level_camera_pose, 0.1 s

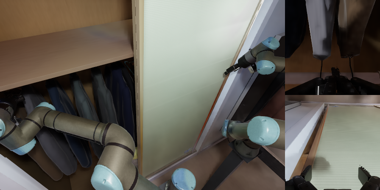R 612 645 921, -23 88 41, -88 0 -48, 87. L -642 536 565, -45 29 85, -88 1 -47, 0. Camera 2063, 0 69 73, 100 0 0
R653661480477588541412500452087 L339634391455529585412501453000

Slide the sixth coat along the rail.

R653661480477588541412500452088 L338634392454529584412501452000
